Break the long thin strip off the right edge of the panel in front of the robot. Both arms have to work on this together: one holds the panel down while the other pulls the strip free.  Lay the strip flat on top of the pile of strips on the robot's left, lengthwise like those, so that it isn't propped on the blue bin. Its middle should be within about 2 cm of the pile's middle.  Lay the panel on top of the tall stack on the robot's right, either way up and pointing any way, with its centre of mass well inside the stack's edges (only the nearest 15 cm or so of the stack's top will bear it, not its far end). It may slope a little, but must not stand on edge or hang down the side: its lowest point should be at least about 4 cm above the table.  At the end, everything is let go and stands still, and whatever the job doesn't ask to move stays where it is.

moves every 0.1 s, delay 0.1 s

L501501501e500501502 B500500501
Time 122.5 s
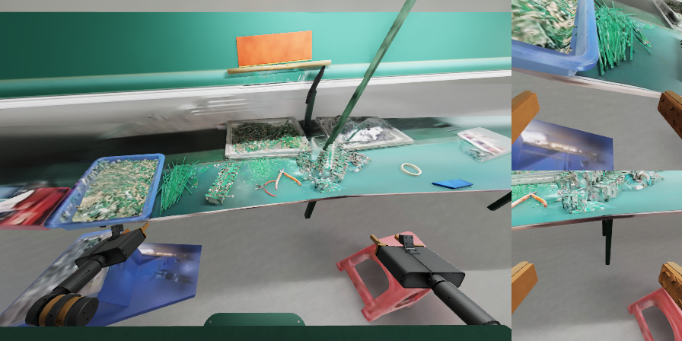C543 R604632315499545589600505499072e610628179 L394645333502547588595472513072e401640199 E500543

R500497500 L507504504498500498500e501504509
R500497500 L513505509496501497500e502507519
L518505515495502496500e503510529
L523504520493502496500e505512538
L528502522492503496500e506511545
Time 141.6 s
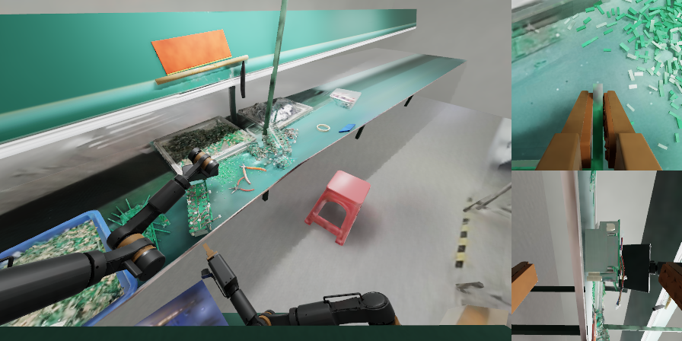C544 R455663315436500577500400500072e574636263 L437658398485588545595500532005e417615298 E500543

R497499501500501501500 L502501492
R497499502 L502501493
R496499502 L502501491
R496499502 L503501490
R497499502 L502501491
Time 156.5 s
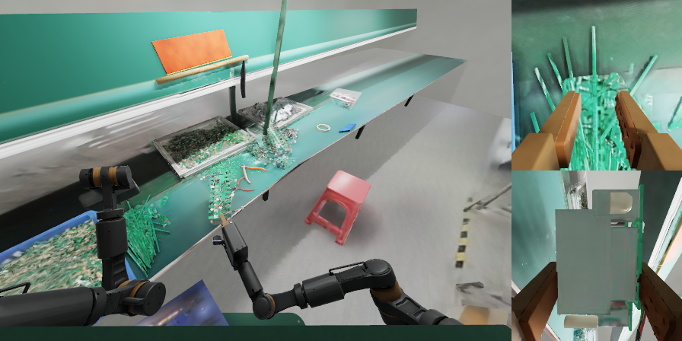C544 R478639339459499591503400500039e583626283 L368644355466586539576501565020e416635275 E500543

R589477545499521499490e538472535
R581477535500519498490e534473529
R564481524500514497490e527477521
R539488513500508498490e517486512
R515496505500503500490e506495504
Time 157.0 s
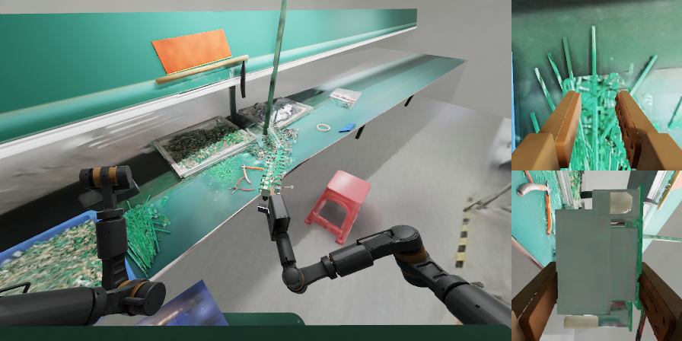C544 R518628356490500599500400500039e599614297 L368644355466586539576501564020e416635275 E500543

R502499500
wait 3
B501500506
B502500512
B503499517
B504498517
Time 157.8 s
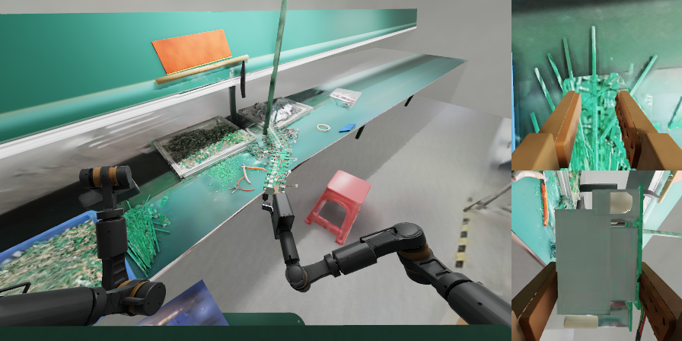C544 R516628356489501599500400501039e599613299 L367644353465586539576501565020e415635274 E500543

B505498520
B505497520
B505497521
B505497521
B505497521
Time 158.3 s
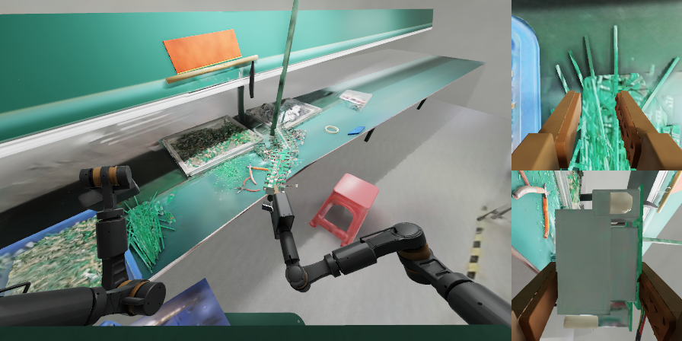C543 R519625356487501599500400501039e603610300 L369640350465586538574501567020e419631272 E500543

B505497521
B505497520
B505497521
B505498520
B505498521
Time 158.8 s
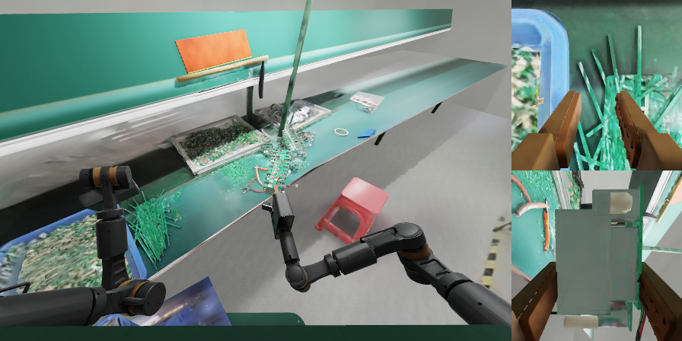C543 R519625356487501599500400501039e603610300 L369640350465586538574501567020e419631272 E500543

B504497521
B504497521
B504497521
B505497521
B505497521
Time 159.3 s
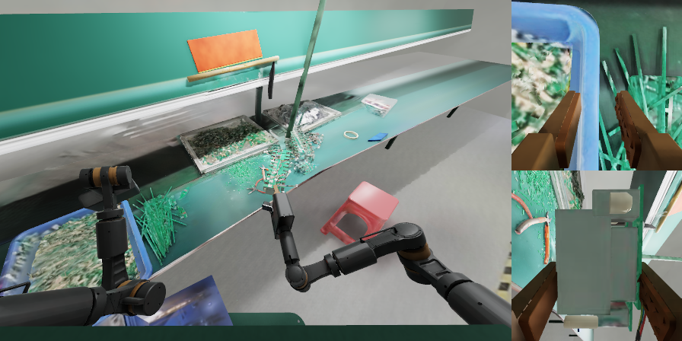C543 R513628356488501599500400501039e597613299 L364644352465586538575501566020e413635273 E500543

B505497520
B505497520
B505497520
B505497521
B505497521
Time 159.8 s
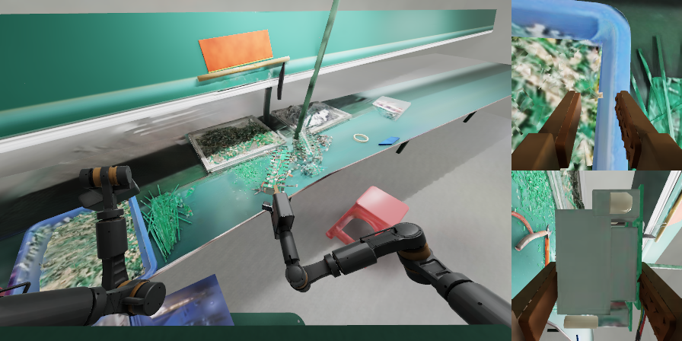C543 R513628356487501599500400501039e596613300 L363644351465586538575501566020e413635273 E500543

B505497521
B504497521
B504497521
B504497521
B505497521
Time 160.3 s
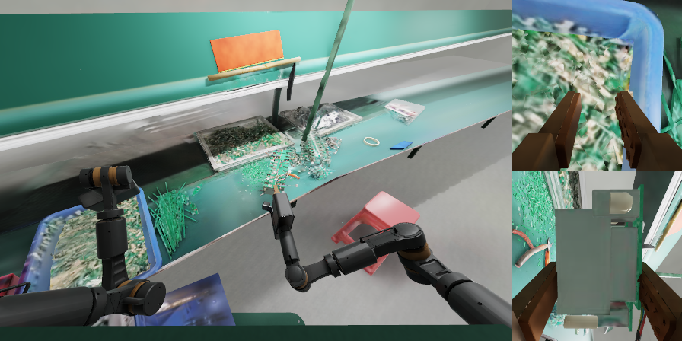C544 R515623354488501599500400501039e599608297 L366638350465586538575501566020e415629271 E500543

B505497521
B505497521
B505497520
B505497520
B505497520
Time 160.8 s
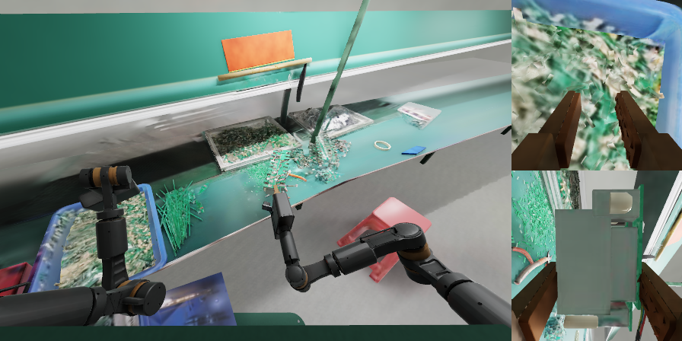C544 R516623354488501599500400501039e599608297 L366638351465586538575501566020e415629271 E500543

B505497521
B504497521
B504497521
B504496521
B504497515
